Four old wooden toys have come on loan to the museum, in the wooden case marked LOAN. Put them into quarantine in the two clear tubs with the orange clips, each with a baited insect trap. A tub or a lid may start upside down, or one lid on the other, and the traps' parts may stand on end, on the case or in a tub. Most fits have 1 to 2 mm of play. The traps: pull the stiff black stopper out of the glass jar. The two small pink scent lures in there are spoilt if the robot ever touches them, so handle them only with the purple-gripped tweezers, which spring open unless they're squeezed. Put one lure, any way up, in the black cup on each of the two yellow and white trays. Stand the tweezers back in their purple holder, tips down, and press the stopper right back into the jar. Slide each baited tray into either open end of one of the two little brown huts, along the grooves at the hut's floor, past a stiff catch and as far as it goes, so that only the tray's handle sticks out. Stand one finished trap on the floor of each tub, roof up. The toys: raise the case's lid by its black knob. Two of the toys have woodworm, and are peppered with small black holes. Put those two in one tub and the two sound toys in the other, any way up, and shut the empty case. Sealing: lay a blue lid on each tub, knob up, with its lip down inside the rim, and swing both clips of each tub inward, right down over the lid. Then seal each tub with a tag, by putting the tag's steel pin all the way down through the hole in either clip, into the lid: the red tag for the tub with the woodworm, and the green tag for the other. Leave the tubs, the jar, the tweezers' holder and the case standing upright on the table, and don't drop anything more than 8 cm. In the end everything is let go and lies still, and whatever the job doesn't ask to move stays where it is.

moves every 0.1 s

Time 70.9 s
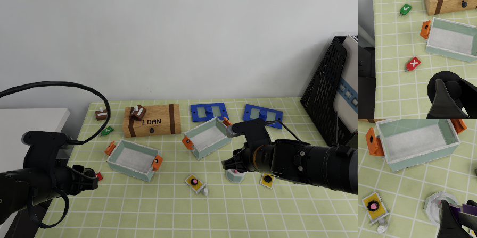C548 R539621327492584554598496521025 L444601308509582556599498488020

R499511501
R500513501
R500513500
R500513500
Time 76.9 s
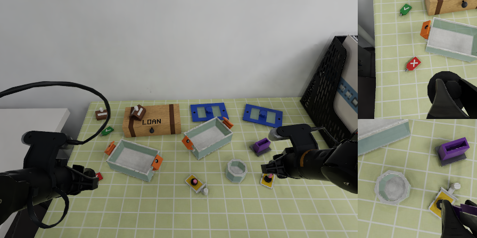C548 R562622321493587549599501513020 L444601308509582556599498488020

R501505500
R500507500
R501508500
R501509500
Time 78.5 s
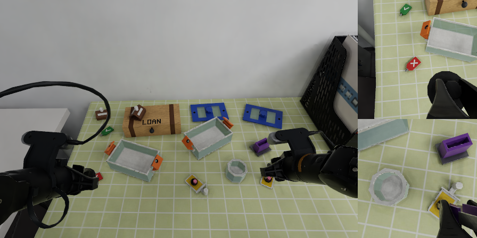C548 R562625321493587550599500513025 L444601308509582556599498488020

hold
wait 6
R500491499
R501482499
R501472500
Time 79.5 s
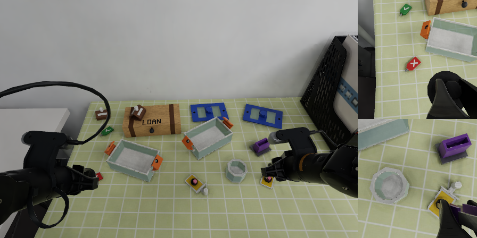C548 R562623321493587549599500514025 L444601308509582556599498488020

R501465502
R501469516500497500500
R502475528500493500500
R502483527500493500500
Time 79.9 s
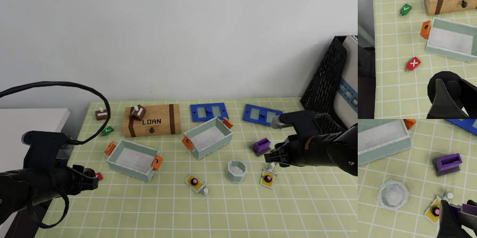C548 R562614327491586550598500518025 L444601308509582556599498488020

R501491530499492500490
R501495532499492500490
R502495534499491500493
R501495525499493500500
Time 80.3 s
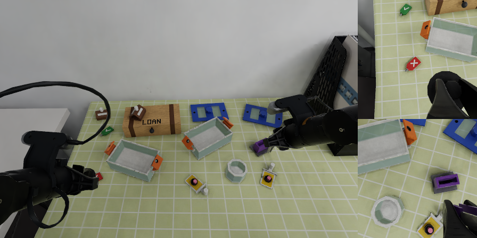C548 R563614337487587548596499527017 L444601308509582556599498488020

R500498520500495500500
R500501517500496500500
R500502517500496501500
R500500517500496501500
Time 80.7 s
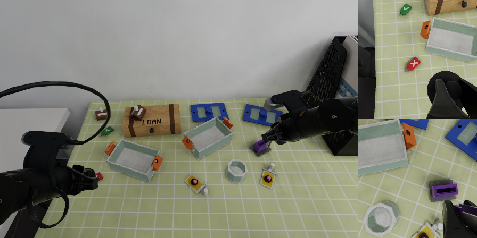C548 R563616342486587546595499532017 L444601308509582556599498488020

R500498516501497501500
R500497514
R500497512501498501500
R500497512
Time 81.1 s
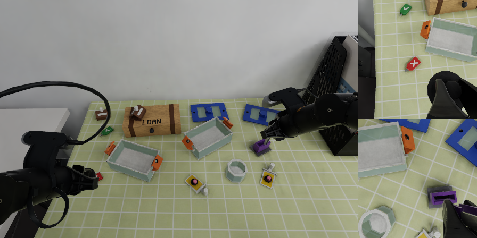C548 R563617345484588546594498535017 L444601308509582556599498488020

R500497512501498502500
R499496510
R499495507
R499494505
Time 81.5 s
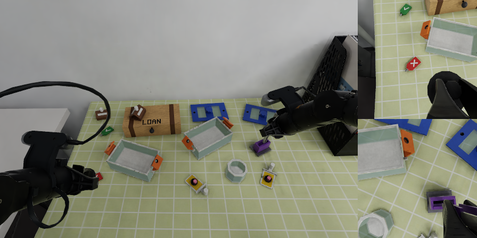C548 R563617347483587546593499537017 L444601308509582556599498488020

R500494504
R500495503
R500496502
R500498500
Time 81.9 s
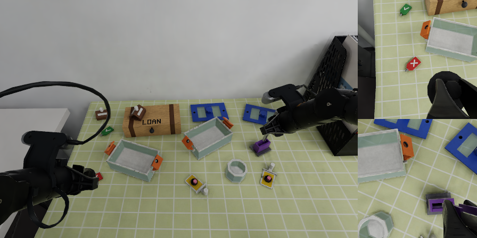C548 R563616348482587546593500536017 L444601308509582556599498488020

hold
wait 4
R499501500501500499500
R499504500
R499505500
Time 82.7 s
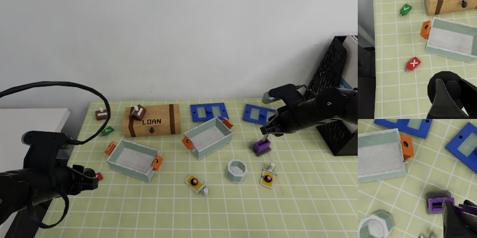C548 R563616348482587546593500536017 L444601308508582556599498488020

R499506501
R499507500
R499508499
R499508499
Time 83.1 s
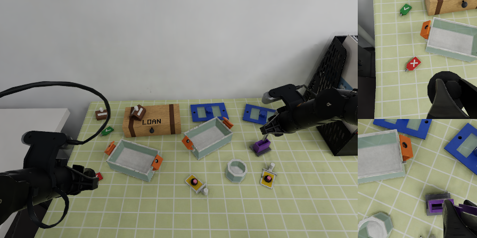C548 R563617349482587547593500536017 L444601308508582556599498488020

R499507499
R499506499
R499505499
R499505499
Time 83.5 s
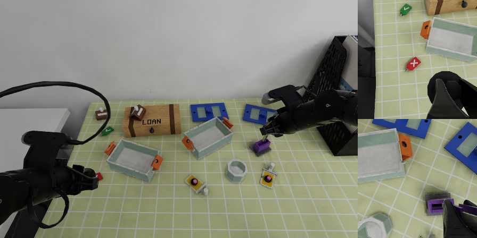C548 R563617349483587547593499536017 L444601308508582556599498488020

R499504499
R499503499
hold
hold
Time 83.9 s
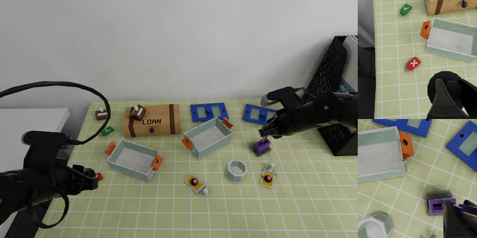C548 R563618348483587547593499536017 L444601308508582556599498488020

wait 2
R500501500
R500502500
R500504500
R500504500
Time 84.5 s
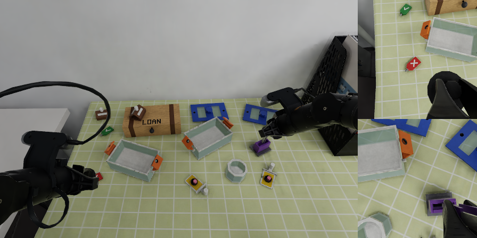C548 R563619348483587547593499536017 L444601308508582556599498488020

R500506500
R499507500
R499506501
R499506501
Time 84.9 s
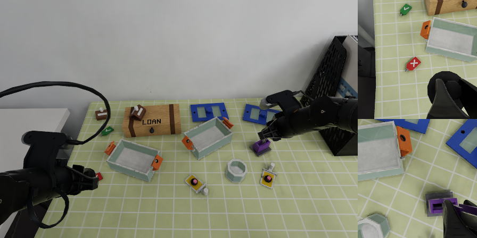C548 R563621348484587547593498536017 L444601308508582556599498488020

R499507501
R499505500
R499506500
R499506500
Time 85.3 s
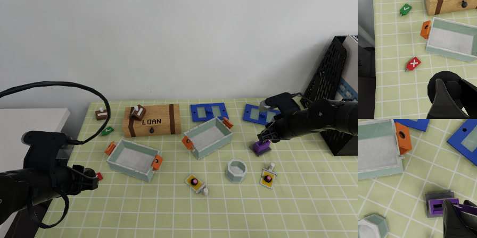C548 R563623348484587547593498536017 L444601308508582556599498488020

R499505500
R499506500
R499506500
R499505501
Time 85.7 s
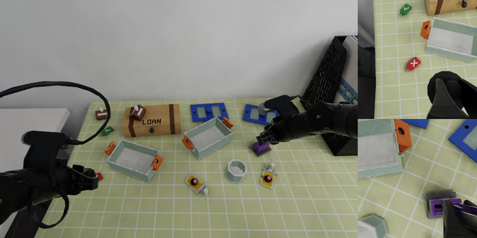C548 R563625348484587547593498536017 L444601308508582556599498488020

R499503501
hold
hold
hold
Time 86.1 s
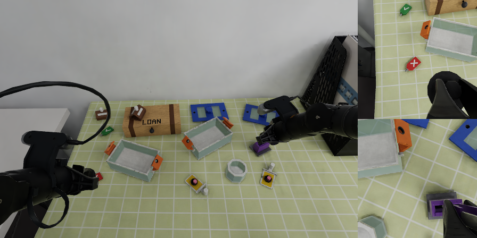C548 R563626349484587547593498536017 L444601308508582556599498488020

R499500500500501500533
R499500500500501500533
R499500499500500500520
hold
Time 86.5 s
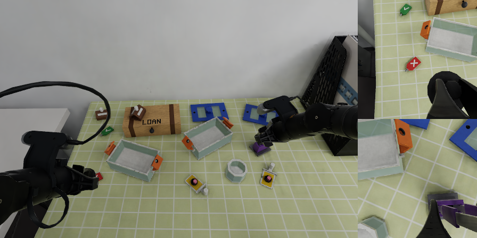C548 R563626349483587547594499535049 L444601308508582556599498488020

hold
hold
hold
R503487495 L512502503
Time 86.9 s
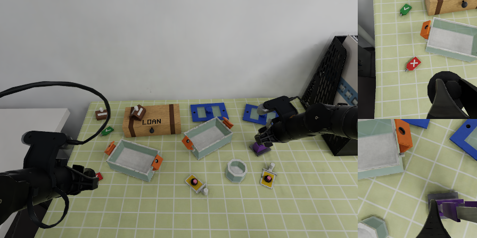C548 R563626348483587547594499535049 L444601308509582556599498487020

R505474490 L524504505501501500490
R507465485 L534504508
R508461482498501500500 L538505510502500499490
R512461480498503500500 L541506511
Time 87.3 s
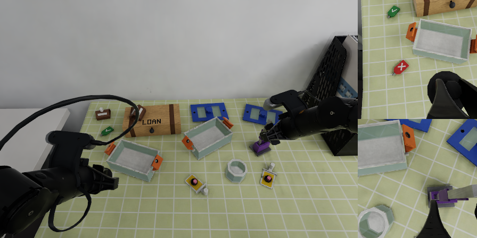C548 R564616344483587547593499536049 L454603310509582556599500485020

R514460479499505500500 L543504512503500498490
R513466483500505500500 L536502510503500498490
R519476479501508500500 L537502510503500498490
R525486474501511500500 L539503510
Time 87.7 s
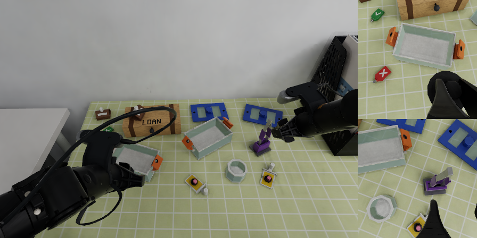C548 R568607338486586549595498531049 L466606313509582557599500485020

R530492468501514500500 L544503511502501498490
R522497475500511500500 L531502508
R522497475500511500500 L532502508
R525497472501513501500 L536503508502501499490
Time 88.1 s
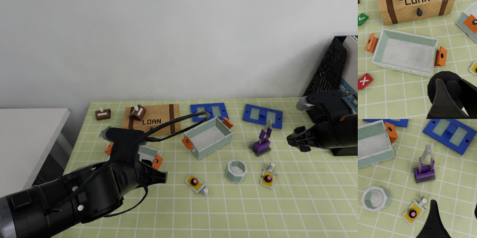C548 R575605329492585552598498519049 L478607315510581558599499484020

R529496467501515501500 L543504510
R522498475501511500500 L531503507
R522498475500511500500 L531503507502501500490
R525497471501512500500 L534504508
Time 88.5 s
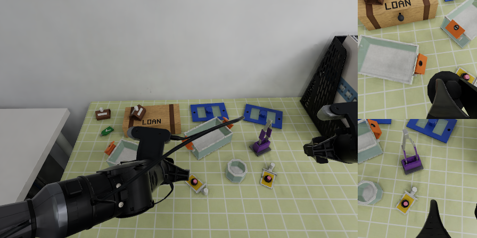C548 R582604321498584555600499506049 L489609318512580559598499482020

R529497466501515500500 L541505509502501500490
R522498474500511500500 L529503506
R522499474500511500500 L529503506502500500490
R524498471500512500500 L533503507
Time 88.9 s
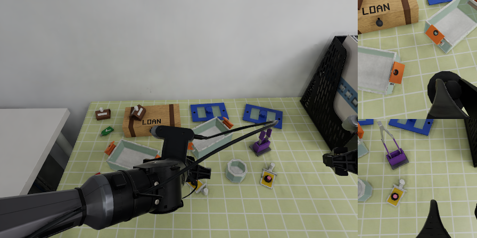C548 R589603313505582556600499493049 L501611320514579560598498481020

R527498465500514501500 L540505509502501500490
R520499474500511501500 L528503506
R510500484499506501500 L527504506
R502500493 L531504507502500501490
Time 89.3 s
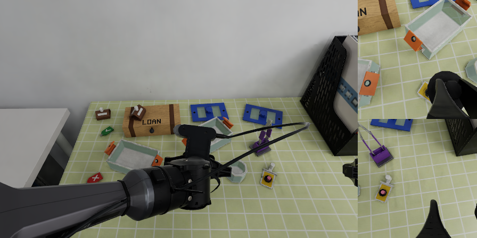C548 R595603306511582557598499482049 L512613322516578560598497479020

R500500496 L539505509
R500500496 L527503506
R500500497 L527503506
R500500497 L529504507501499501490
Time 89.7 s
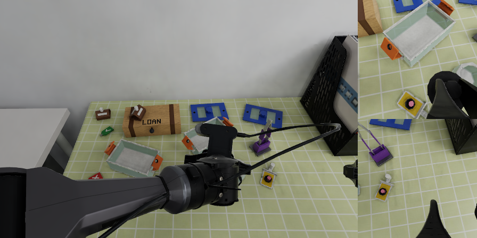C548 R595603305511582556598500482049 L524615325517577561597497478020

L533504507502500501490
L527504504
L520507502
L515509502
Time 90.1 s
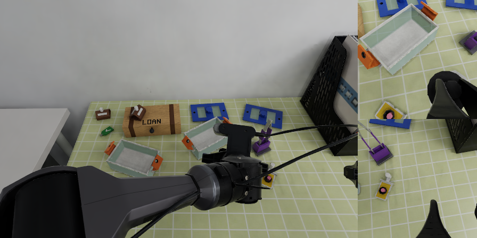C548 R595603305511583555598500481049 L533617326518576562597497477020

L512510502
L509508501
L507505501
L506504501
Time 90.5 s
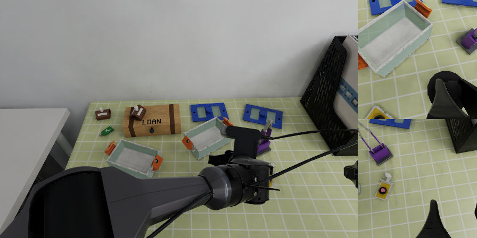C548 R595603305511583555598500481049 L537620327517577562597497476020

L506504501501499501490
L505504500
L505504500
L504501500
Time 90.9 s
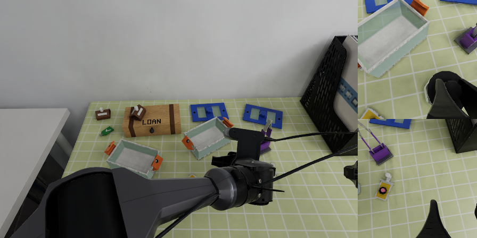C548 R595603305511583555598500481049 L539623327517577562597497476020

L502499500
L500498500
L499498500
L499498500
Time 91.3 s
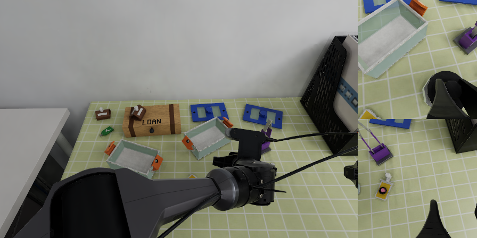C548 R595603305511583555598500481049 L540623327517576562597498476020

L499498500
hold
hold
hold
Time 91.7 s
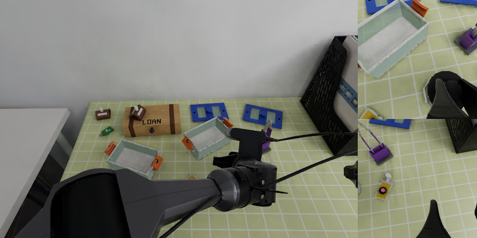C548 R595603305511583555598500481049 L539622327516576563597498477020

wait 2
L500501499499500499490
L501502498
L501504499
L500506499
L500506499
L500505499
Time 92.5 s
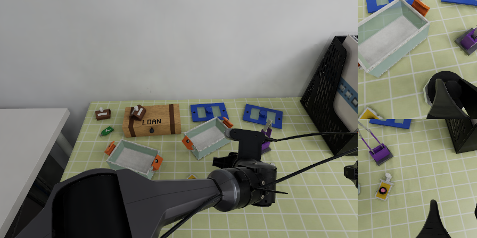C548 R595603305511583555598500481049 L539623327516576563598498478020

L500504499
L500504499
L500503499
L500502499
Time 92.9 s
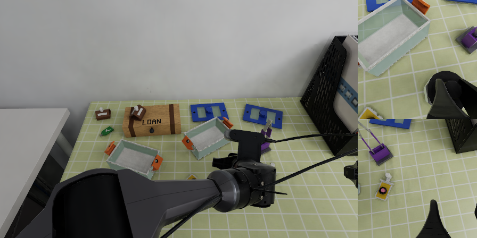C548 R595603305511583555598500481049 L539624327516577562597498478020

hold
hold
hold
L500501501
L500502500
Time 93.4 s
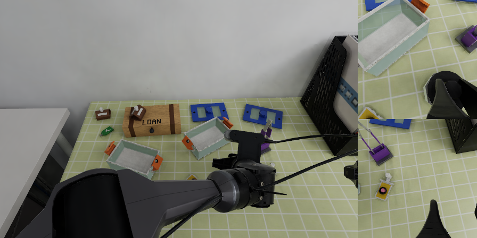C548 R595603305511583555598500481049 L539624327516577562597498477020

L500503500
L500504500
L499507500
L498509500499500501490
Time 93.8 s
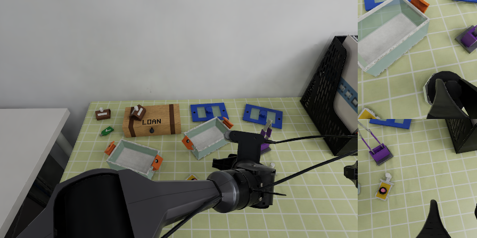C548 R595603305511583555598500481049 L539624327517576563597497477020

L498510499
L497511499
L496514498498500503490
L496512498
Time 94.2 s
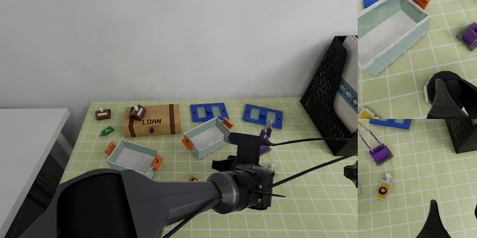C548 R595603305511583555598500481049 L539626327516577562597498477020

L496512498
L495514498498499503490
L495515498498499503490
L494518498497499503490
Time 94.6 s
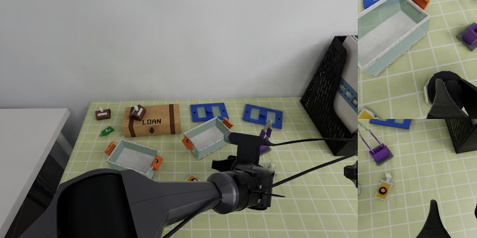C548 R595603305511583555598500481049 L539626327517576562597498476020

L493521497497498504490
L493521497497498504490
L500500500500500500490
hold
L499502499
L499503499
L499503500500500500518
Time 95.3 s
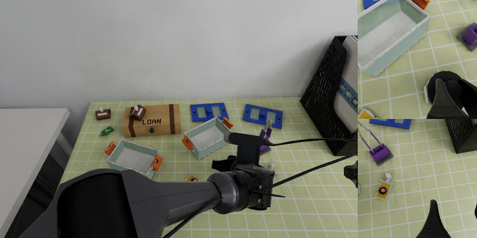C548 R595603305511583555598500481049 L539626327517576562597498476022

L499503500500500500518
L499503500499500501513
hold
hold
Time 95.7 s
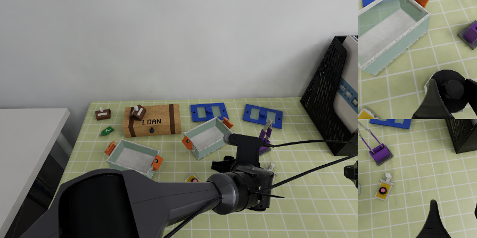C548 R595603305511583555598500481049 L539627327516577562597499476037

hold
hold
R485500502501494500500 L500487496
R470501504502489501500 L499475491
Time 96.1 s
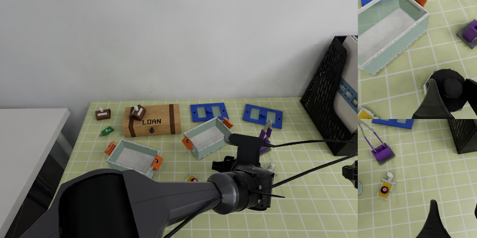C548 R593602305508582556599500485049 L539626326517577561597499476037

R462501505503486501500 L496468490
R462504509503486502500 L492462493
R461508513504485502500 L487462497
R464509514504486502500 L484466500
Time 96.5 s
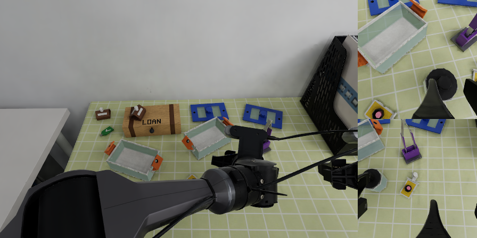C548 R580602308496580561600503502049 L538616324518577561597498475037

R464513514503486502500 L475477509499499501500
R464515515502486503500 L466488517
R462516515502485503500 L458496523498499502500
R472512510501490502500 L470498516
